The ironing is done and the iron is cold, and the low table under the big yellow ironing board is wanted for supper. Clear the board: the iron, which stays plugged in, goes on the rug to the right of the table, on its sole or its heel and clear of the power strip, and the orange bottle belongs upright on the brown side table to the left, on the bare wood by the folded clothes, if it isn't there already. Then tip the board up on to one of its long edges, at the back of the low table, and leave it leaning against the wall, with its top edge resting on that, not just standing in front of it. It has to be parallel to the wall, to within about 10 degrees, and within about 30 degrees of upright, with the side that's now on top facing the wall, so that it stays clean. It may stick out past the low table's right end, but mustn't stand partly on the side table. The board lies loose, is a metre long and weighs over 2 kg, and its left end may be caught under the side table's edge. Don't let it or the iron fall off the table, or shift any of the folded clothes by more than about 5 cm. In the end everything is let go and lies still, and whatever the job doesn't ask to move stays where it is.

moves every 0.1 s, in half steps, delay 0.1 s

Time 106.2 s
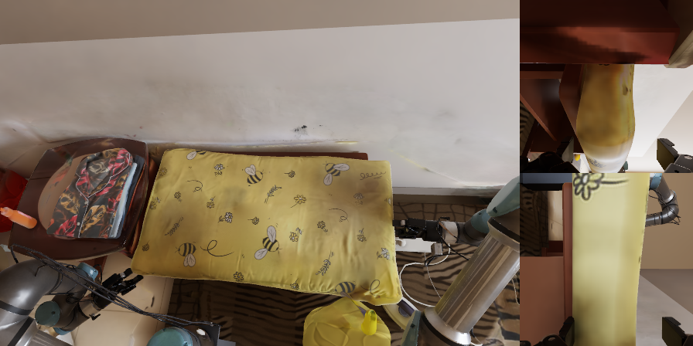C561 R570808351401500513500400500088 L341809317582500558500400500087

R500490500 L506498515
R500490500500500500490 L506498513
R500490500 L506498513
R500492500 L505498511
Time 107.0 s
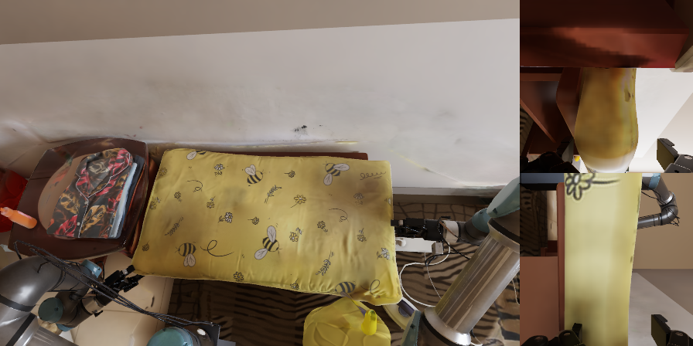C561 R570806351401500513500400500070 L343810320582500558500400500087

R500494500 L503498508
R500494500 L503498508
R500494500 L503498508
R500494500 L503496508
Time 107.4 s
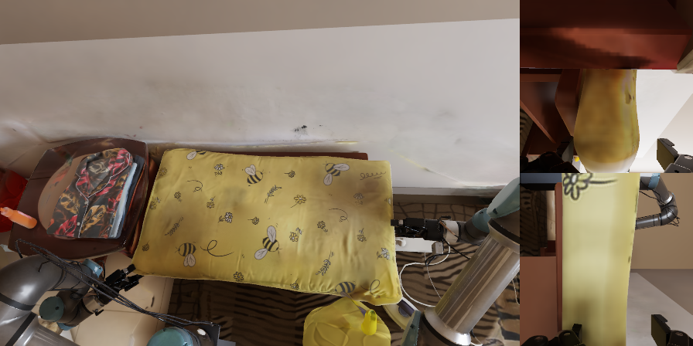C561 R570806351401500513500400500070 L343810321582500558500400500087

R500494500 L503496508
R500494500 L503496508
R500494500 L503498508
R500496500500500500480 L501498506
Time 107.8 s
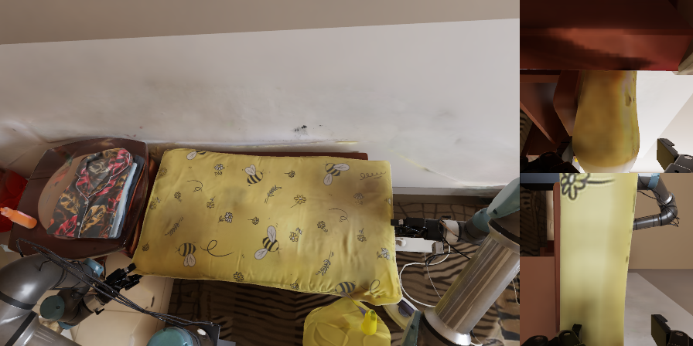C561 R570805351401500513500400500070 L344810322582500558500400500087

R500496500500500500480 L501498504
R500498500500500500480
hold
R500498500500500500488
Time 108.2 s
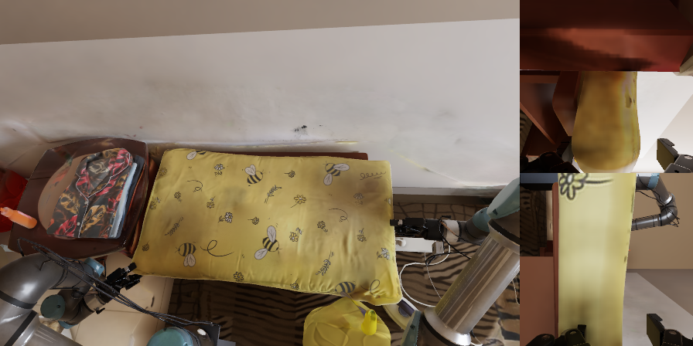C561 R570805351401500513500400500056 L344810322582500558500400500087

hold
hold
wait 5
R500500500500500500460 L500500500500500500460
R500500500500500500460 L500500500500500500460
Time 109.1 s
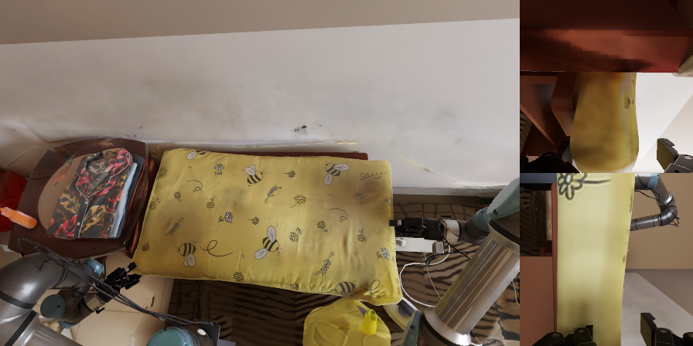C561 R570805351401500513500400500051 L344809323582500558500400500087

R500500500500500500460 L500500500500500500460
hold
R500500500500500500460 L500500500500500500460
R500500500500500500475 L500500500500500500460
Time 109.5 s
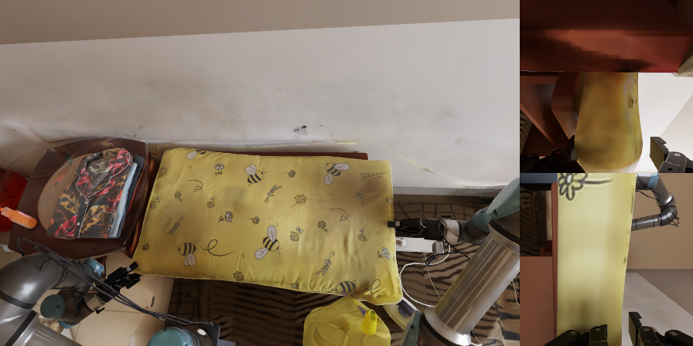C561 R570805351401500513500400500025 L344809323582500558500400500076

R500500500500500500476 L500500500500500500460
R500500500500500500476
R500500500500500500476
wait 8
R507500505500498500490 L509500493500498500490
R515500508 L518500486
R524498514500494500490 L529498480500496500490
R526500516 L531498478
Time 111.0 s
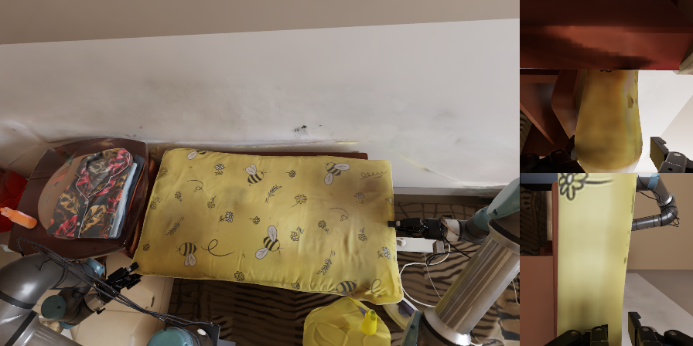C561 R570805351401500513500400499025 L345809322581500558500400500076

R528496516498494502490 L534492477500494500490
R528494518496494501490 L536488477498494500490
R530492518496494501490 L536484477498494500490
R529490520496494501490 L538482477498494500490
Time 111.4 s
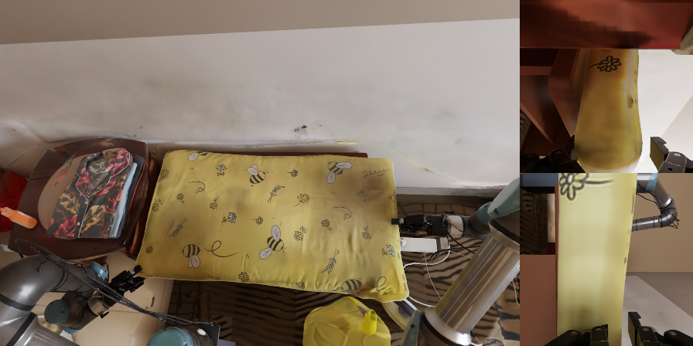C561 R574804354401500511500400500025 L349809319580500560500400500076

R522486515494496501490 L529474484496496501490
R517482511492498501490 L520466489494496501490
R509478507490498501490 L511458494492498501490
R505474505490500503490 L507454497490498501490
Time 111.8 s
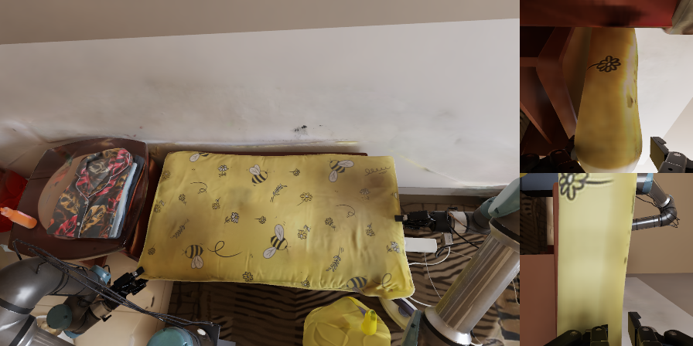C561 R577803356400500509500400502025 L352806317579502561500400502076

R501472504490500503490 L504452501488500500490
R502472502490500503490 L502452500488500500490
R500478502492500501490 L500462502492500501490
R500478502492500501490 L500462500492500501490
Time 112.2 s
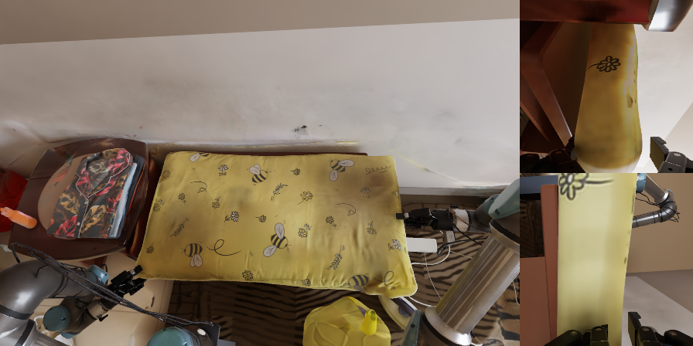C561 R577800356400500509501400507025 L353800317579504562501400507076

R500478500490500501490 L500462500492500501490
R500476500490500501490 L500458500490500501490
R500474500490500501490 L500454500490500501490
R500474498488500500490 L500452500490500501490
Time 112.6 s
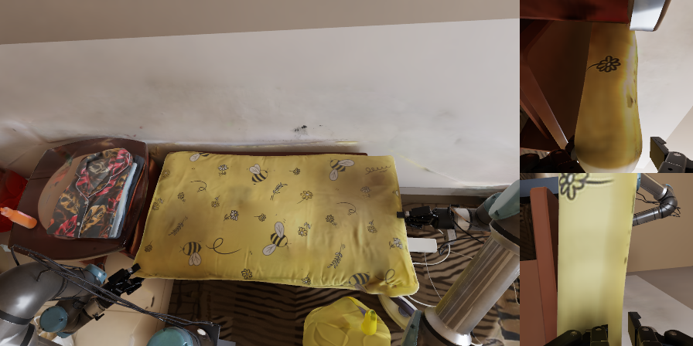C561 R577797356400500509501401510025 L353796317579507561501401510076

R500474498488500500490 L500452500490500501490
R500478500492500501490 L500462500492500501490
R500478498492500501490 L500462500492500501490
R500478498492500501490 L500460500490500501490
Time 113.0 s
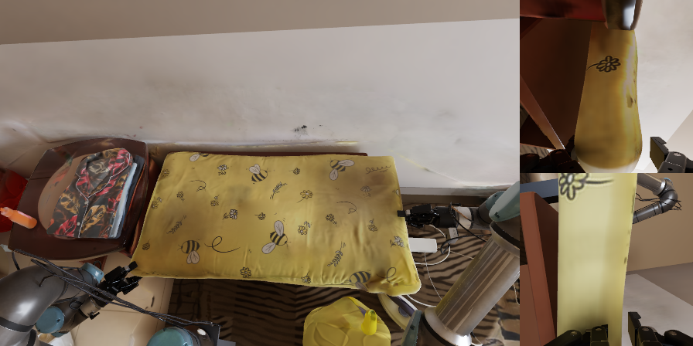C561 R577794356400500509501401515025 L353790317579510561501401514076

R501476496490500501490 L500456498490500501490
R501474496490500503490 L500454498490500503490
R501474496488500502490 L502452498488500502490
R501474496488500502490 L502452498488500502490
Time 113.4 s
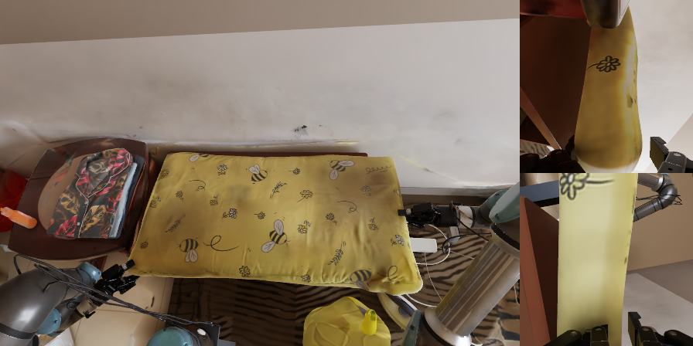C561 R577792356400500509501402518025 L353785317579512561501402518076

R501478496490500501490 L500464498492500501490
R499478496492500501490 L500464498492500501490
R499478494492500501490 L500462498492500501490
R499476494490500501490 L500458498490500501490
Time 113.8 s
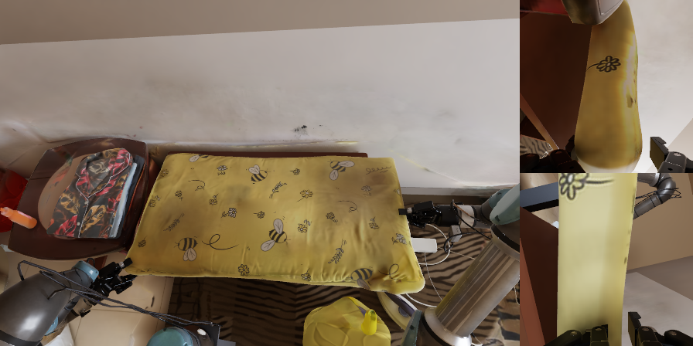C561 R577789355400500509502403523025 L353780317578515560502403523076

R499474494490500501490 L500454498490500501490
R499474494488500502490 L500452498488500500490
R499474494488500502490 L502452498488500500490
R501478494490500501490 L502462498492500501490
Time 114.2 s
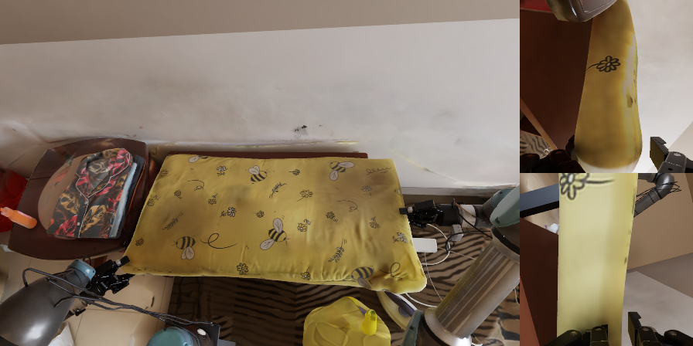C561 R577786355400500509502404526025 L353775317578518559502404527076

R501478494490500501490 L502462498490500501490
R501478492490500501490 L502462498490500501490
R499476492490500503490 L500458498490500501490
R499474492490500503490 L501456496490500501490
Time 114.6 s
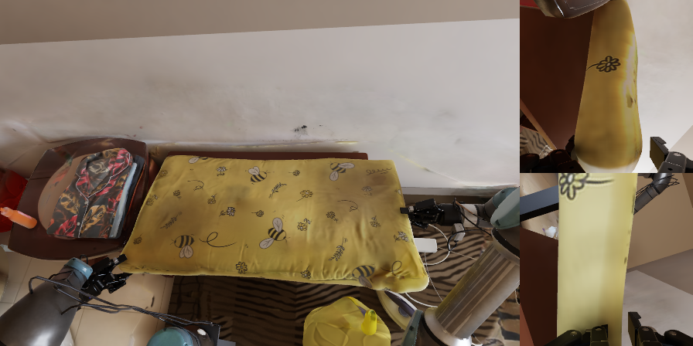C561 R577784354400500509502405530025 L353770316578521559503405530076

R499474492488500502490 L501454496488500500490
R499474492488500502490 L500452498488500500490
R499478494490500501490 L500462498490500501490
R499478492490500501490 L500460498490500501490
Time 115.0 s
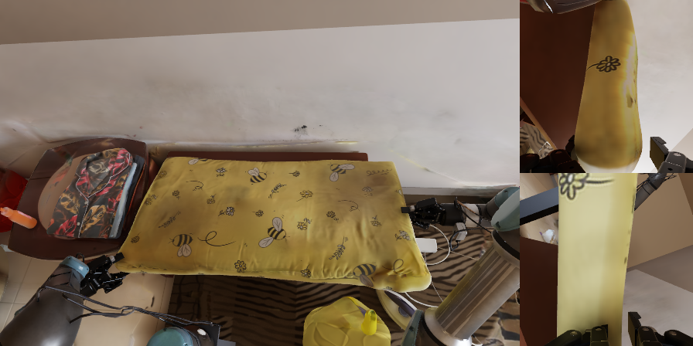C561 R577781353400500509503406535025 L353765316578524558503406535076

R499478492490500501490 L500460500490500501490
R499476492490500501490 L500456500490502501490
R499474492488500502490 L500454500488502500490
R499474492488500502490 L500452500488500500490
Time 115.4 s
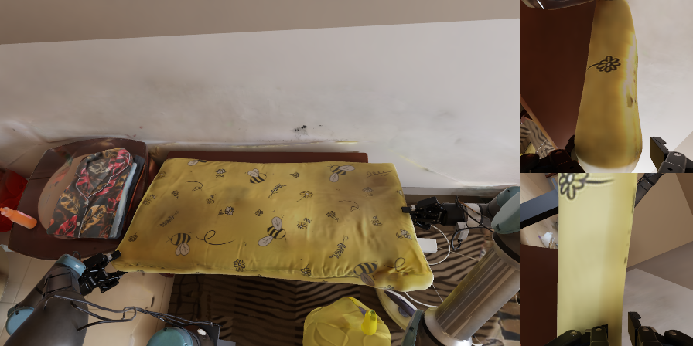C561 R577778353400500509503408539025 L353760316578526557503408539076

R499474490488500502490 L500452500488500500490
R499480492490500503490 L500462500490500501490
R499480492490500501490 L500462500490500501490
R499478492490500501490 L500460500490500501490
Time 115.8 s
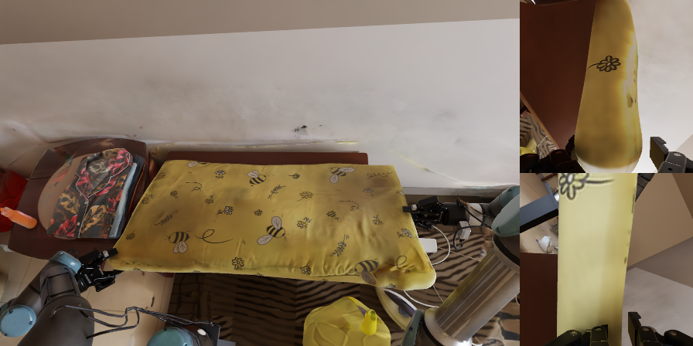C561 R577776352400500509504410543025 L353754316578529555504410543076

R499476492488500500490 L500458500488500500490
R499474492488500502490 L500454502488500500490
R499474492488500502490 L502452502488500502490
R499474492486500502490 L502450502488500502490
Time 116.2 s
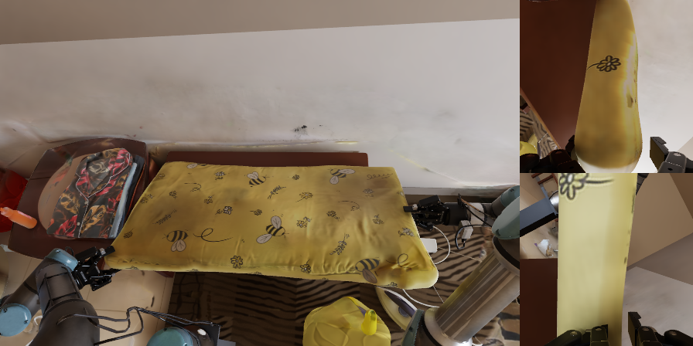C561 R577773351400500509504412547025 L353750316578532554504412547076

R499480492490500503490 L502460502490500501490
R499480492488500500490 L500460502490500501490
R499478492488500502490 L499460504490500501490
R499476492488500502490 L499456506488500500490
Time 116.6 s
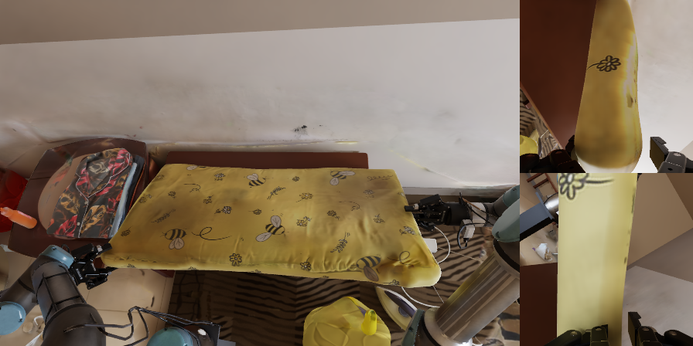C561 R577771350400500509504414551025 L353744316578535552504414551076

R499476494488500502490 L501454506488500502490
R499474494486500502490 L501452506486500502490
R499474494486500502490 L501452506486500502490
R499480494488500500490 L501462506490500501490
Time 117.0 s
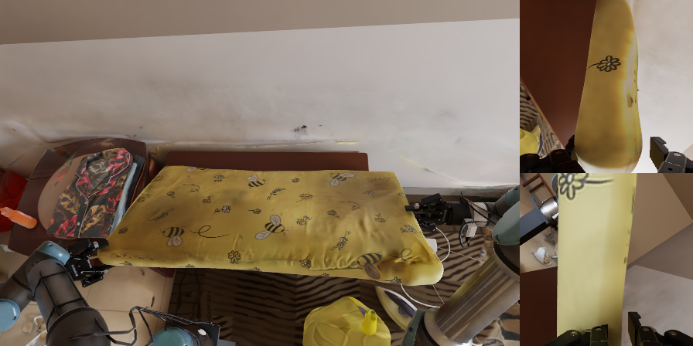C561 R577768349400500509505417555025 L353739317578538550505417555076

R499480494488500500490 L501462506490500501490
R499480496488500500490 L501462508490500501490
R499478496488500502490 L501458510488500500490
R499478496488500502490 L500454512486500500490
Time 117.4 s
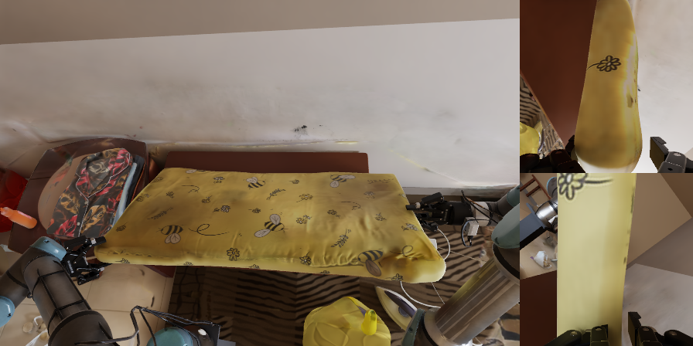C561 R577766349400500509505420559025 L353735317578541549505420559076

R499476496486500502490 L502452514486500502490
R499476496486500502490 L502452514486500502490
R500480498488500502490 L503462510488500500490
R500480498488500502490 L502462512488500500490
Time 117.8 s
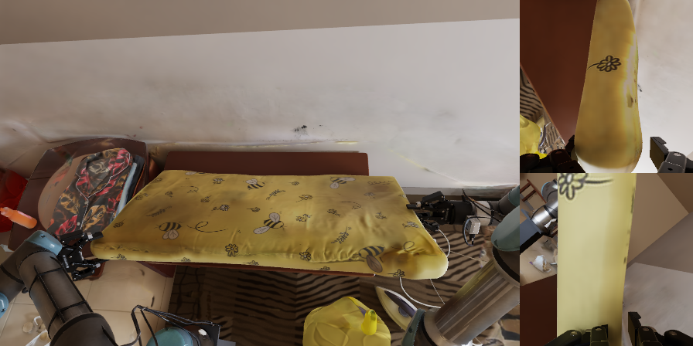C561 R576763348400500509506423564025 L353729319577544546505423564076

R500480500488500502490 L502462514488500500490
R500480500488500502490 L502460516488500500490
R500478502486500502490 L501458518486500502490
R500478502486500502490 L503456521486500502490
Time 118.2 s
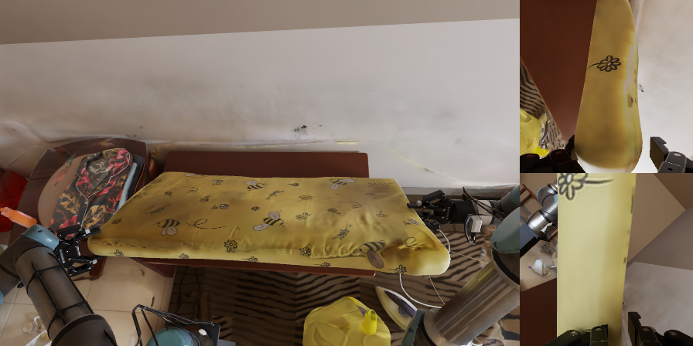C561 R576761348400500509506426567025 L353725320577546544506426567076

R499478504486500502490 L503456523486500502490
R500482502488498500490 L502466516488500500490
R499482504488500500490 L501466518488500500490
R499482506488500500490 L501466522488500500490
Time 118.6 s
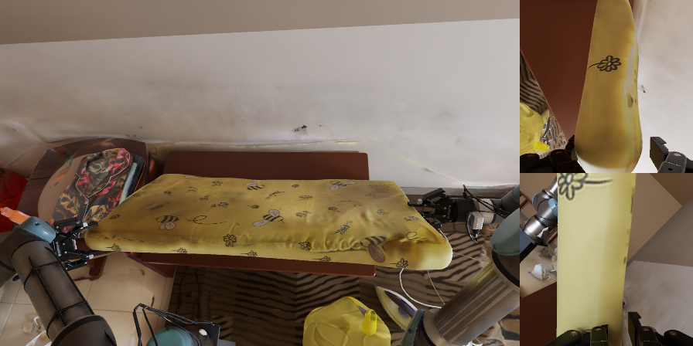C561 R576759348400500509507430572025 L353720323577549541506430572076

R501482508488500500490 L502464525488500500490
R501482510486500502490 L502464529486500502490
R500482512486500502490 L504462531486500502490
R500482512486500502490 L504462531486500502490
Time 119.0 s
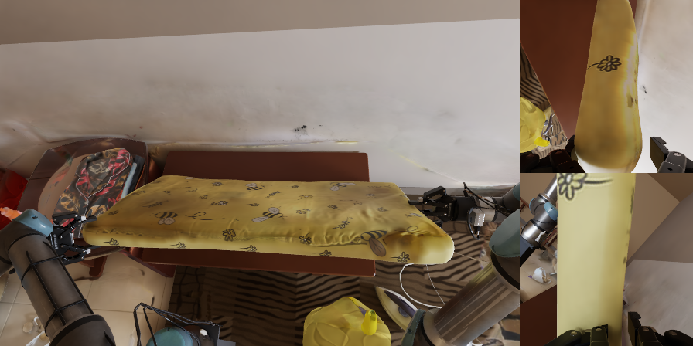C561 R577757349400500509507434575025 L354716326577551539506434575076

R501484508488500500490 L502470525490500501490
R501486510490500501490 L502472527490500501490
R500486512490500501490 L502474529490500501490
R500486514488500500490 L501472533488500500490
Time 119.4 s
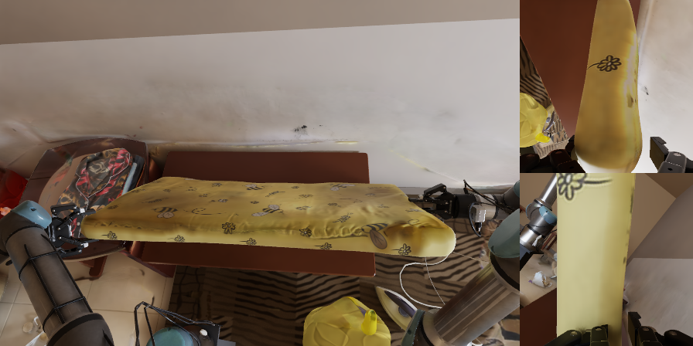C561 R577755350400500509507438578025 L354712329576554536507438578076

R502486516488500502490 L503470537488500500490
R501484518488500502490 L502468539486500500490
R501484518486500502490 L502468539486500500490
R500488516490500503490 L502476531490500501490
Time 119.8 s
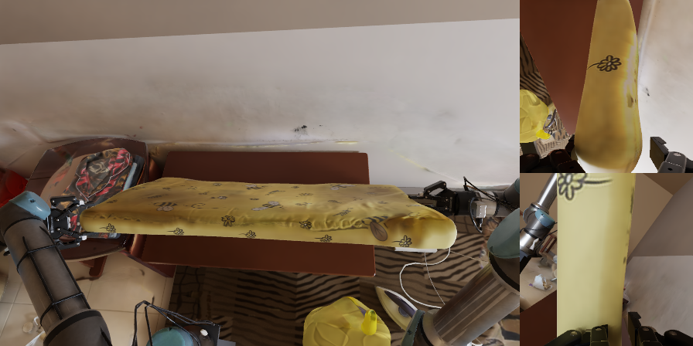C561 R577754352400500509507442581025 L354708333576556533507442581076

R502490516490500501490 L503478533490500501490
R501492518490500501490 L503478535490500501490
R501492520488500500490 L502478539490500501490
R501490524488500500490 L502478541488500500490
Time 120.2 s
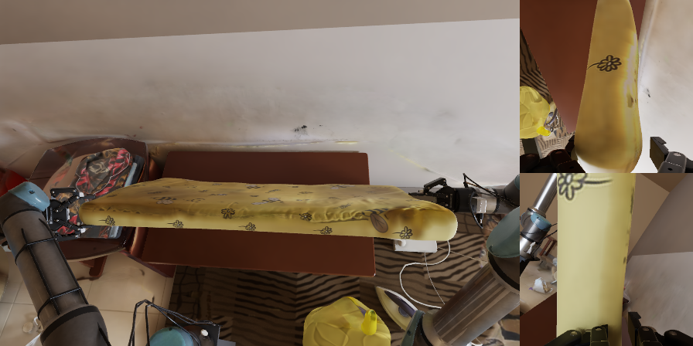C561 R577752354400500509507446584025 L355705337576557530507446584076

R502490525488500502490 L504476543488500502490
R502490527488500502490 L504476543488500502490
R501492520492500503490 L503482533492500501490
R501494520492500501490 L503484533492500501490
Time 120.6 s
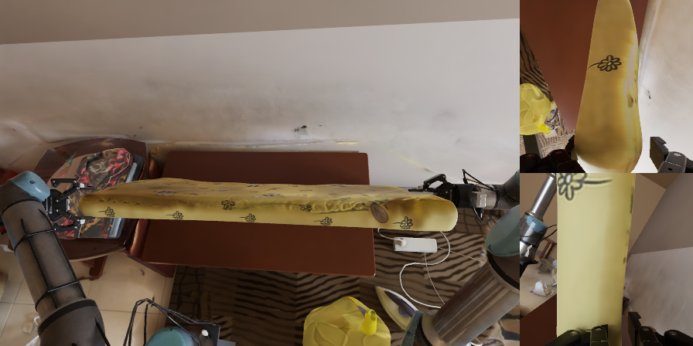C561 R577751357400500508507450586025 L355703342576559528507450586076

R501494522492500501490 L503486535492500501490
R502494525490500501490 L502484539492500501490
R502494527490500501490 L504484543490500501490
R502494529490500501490 L503482547490500501490
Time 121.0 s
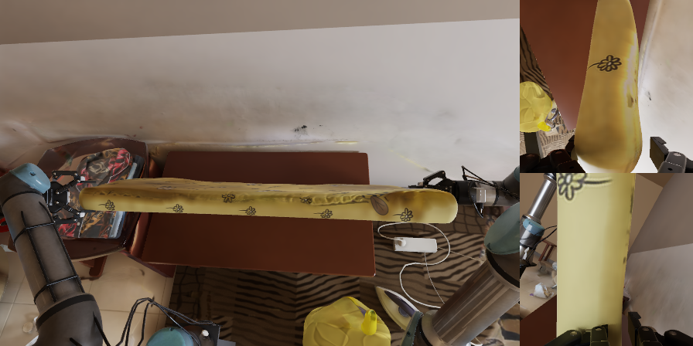C561 R577751359400500508507453588025 L355701346576560526508453588076

R502494529490500501490 L503482547490500501490
R503494523492500501490 L503486537492500501490
R502494525492500501490 L503488537492500501490
R502496525492500501490 L502488539492500501490
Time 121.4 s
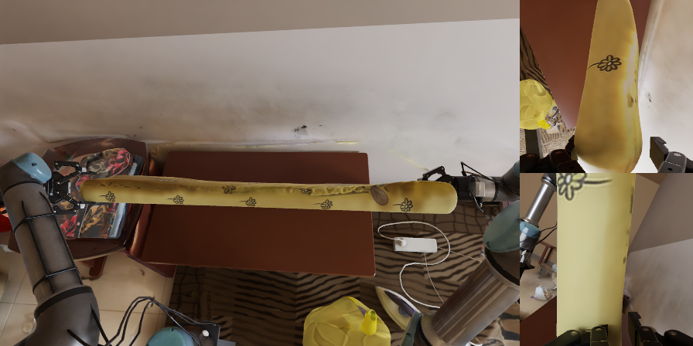C561 R578750362400500508507456590025 L356699351575561523508457590076

R502496527492500501490 L502488543492500501490
R502496529490502503490 L504488545492500501490
R504496531490502503490 L503488547490500501490
R504494531490502503490 L503488549490500501490
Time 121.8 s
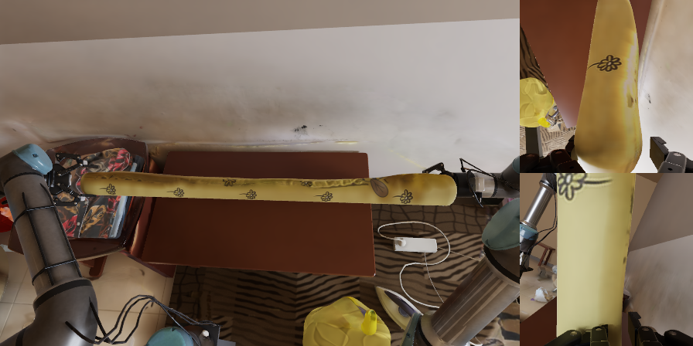C561 R578750365400500508507460591025 L356697355575562521508460591076

R504494531490500501490 L503488549490500501490
R504494531490500501490 L503488549490500501490
R504496531490500501490 L503488549490500501490
R504496531490500501490 L503490549490500501490
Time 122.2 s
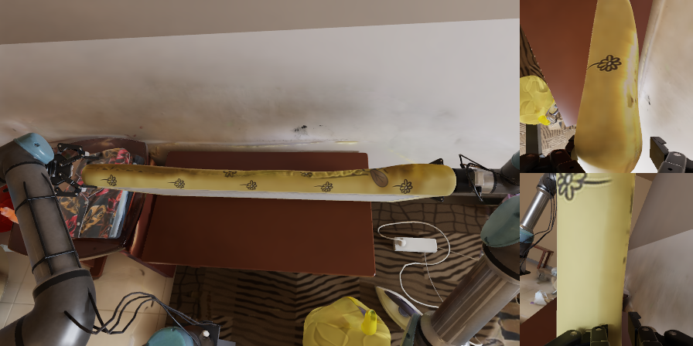C561 R578749369400500508508464593025 L357695361575563518508464593076

R504496531490500501490 L503490549490500501490
R504496531490500501490 L503490549490500501490
R504498531490500501490 L503490549490500501514
R504498529490500501490 L503490549490500503512
